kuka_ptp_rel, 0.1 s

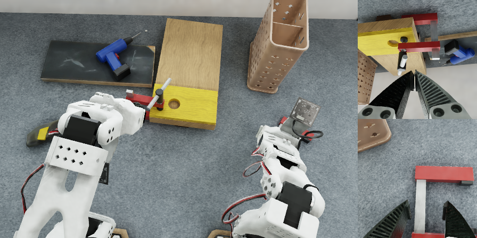R joints 18 2 52 -7 -91, 224 -226 33, 61 -30 -73, -43 -90 0, 32. L joints 8 -34 22 66 92, 208 77 155, 58 -14 -80, 22 97 -1, 0. Camera 3 5 560, 42 -3 -91, 3 -100 5

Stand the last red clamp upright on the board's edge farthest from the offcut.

R: PTP_REL {A1 0.01, A2 2.55, A3 -0.91, A4 -1.57, A5 -0.01}
R: GRIP(31.3)
